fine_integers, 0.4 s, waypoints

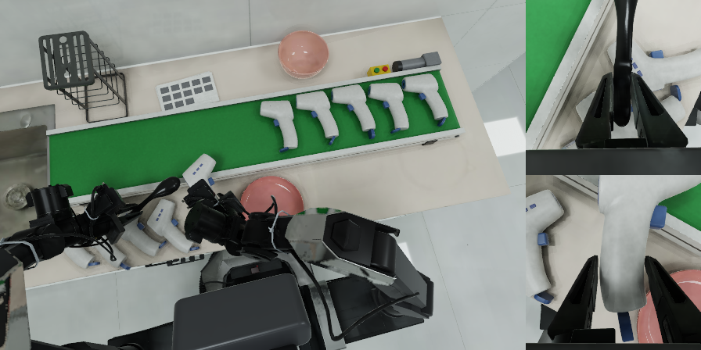R 295 56 111, 59 27 -76, 44 -90 2, 38. L 319 241 105, 26 -61 -75, -91 -41 2, 15. Camera 148 -30 855, 24 -6 -97, -22 -97 0
29516,5600,11085,-27443,-6510,-10288,3818,31851,24114,10464,22042,-14062,8177,1451

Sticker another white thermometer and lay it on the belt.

31146,6257,11862,-27530,-6027,-10609,0,31895,23882,10479,22182,-13921,8193,0
